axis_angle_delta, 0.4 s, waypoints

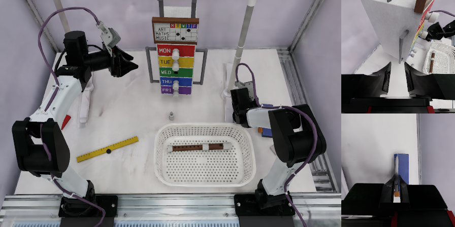R 350 -349 33, 56 -57 -60, -16 -79 60, 9. L 433 145 282, 46 -87 -20, -89 -47 0, 38. Camera -175 0 944, 51 2 -86, 0 -100 -2

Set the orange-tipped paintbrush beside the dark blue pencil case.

right position: -0.1 -0.2 -0.7; rotation: -0.44 0.85 0.30 1.9; gripper: 0.0
left position: 0.0 0.0 0.0
